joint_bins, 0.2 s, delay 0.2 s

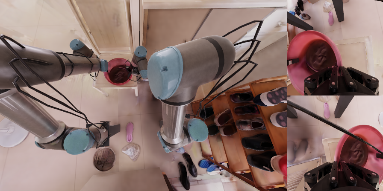R joints 106 -56 114 -155 -76 27, 499 41 522, 5 27 -96, 18 95 27, 7. L joints 80 -58 115 -147 -106 0, 539 267 525, -5 -27 -96, 17 95 -27, 7. Camera 77 -2 1320, 24 -6 -97, -9 -100 4

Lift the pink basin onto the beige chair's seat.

131 131 122 130 127 133 0 132 131 122 134 128 136 1
